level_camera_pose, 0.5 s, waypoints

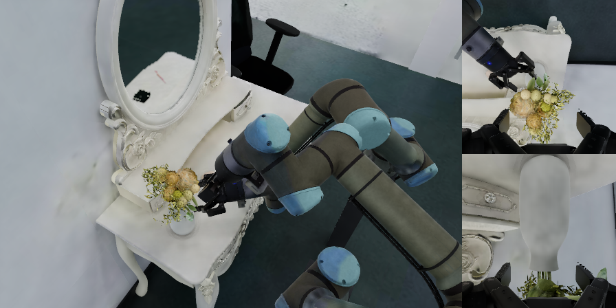R -119 984 624, -98 19 -10, 10 0 -99, 85. L -46 751 521, -40 88 24, -50 1 -86, 87. Camera 1158, 1 77 64, 100 -1 0
R470746406402519490510500401085 L489688380460588524450501414087

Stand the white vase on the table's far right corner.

R470748406402518488512500401084
